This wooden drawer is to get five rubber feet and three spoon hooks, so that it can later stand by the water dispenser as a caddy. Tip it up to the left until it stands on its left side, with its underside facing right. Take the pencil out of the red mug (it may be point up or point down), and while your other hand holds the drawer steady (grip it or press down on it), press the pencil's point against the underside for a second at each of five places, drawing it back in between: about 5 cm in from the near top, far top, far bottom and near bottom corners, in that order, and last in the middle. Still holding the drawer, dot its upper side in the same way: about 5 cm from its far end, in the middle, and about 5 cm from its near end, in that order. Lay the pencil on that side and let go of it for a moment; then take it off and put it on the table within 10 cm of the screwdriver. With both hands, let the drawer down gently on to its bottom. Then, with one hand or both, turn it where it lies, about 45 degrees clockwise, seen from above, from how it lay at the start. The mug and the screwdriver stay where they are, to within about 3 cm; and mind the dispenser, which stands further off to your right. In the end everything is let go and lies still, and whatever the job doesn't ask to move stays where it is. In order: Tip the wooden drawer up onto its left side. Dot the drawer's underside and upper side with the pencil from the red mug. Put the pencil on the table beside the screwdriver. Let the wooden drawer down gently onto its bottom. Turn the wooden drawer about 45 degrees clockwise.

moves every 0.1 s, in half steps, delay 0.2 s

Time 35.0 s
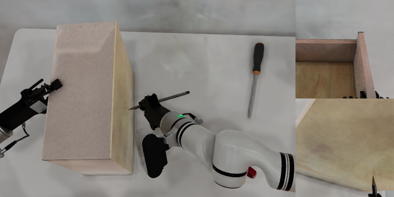C569 R478681315448565555488431571006e573622259 L440643314581498558498400499016e398626222

R495504507 L508504490
R497504507 L510504490
R497502505 L510504490
R497500503 L510504490
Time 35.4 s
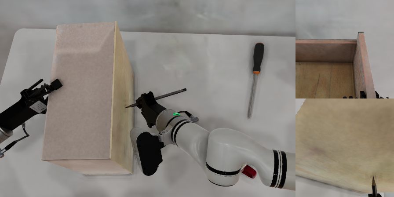C569 R477681316449566555487431571006e571621260 L440643314581498558498400499016e398626222

L510504490
L510504490
L510504490
L510504490
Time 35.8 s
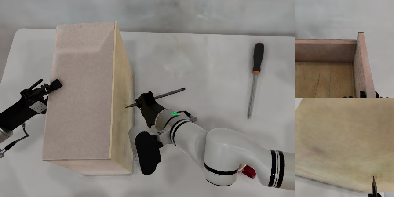C569 R477682316450566555487431571006e571621260 L440643314581498559498400499016e398626222

L510504490
L510504490
L510504490
L510504490
L510504490
L510504490
L510504490
L510504490
L510504490
L510504490
L510504490
R507498503 L510504490
R517500503 L510504490
R535486509507494494494 L510504490
R553478517516490486494 L510504490
R546448533530482477494 L510504490
R526424537541472471494 L510504490
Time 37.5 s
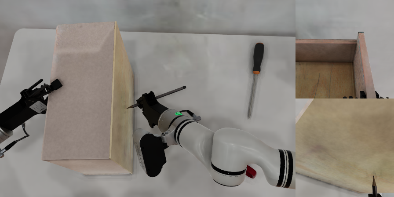C569 R480678316448565556482428567006e574617262 L440643314581498559498400499016e398626222

R513408540545468470494 L510504490
R513410540544468468494 L510504490
R509408541544468468494 L510504490
R507406541546468468494 L510504490
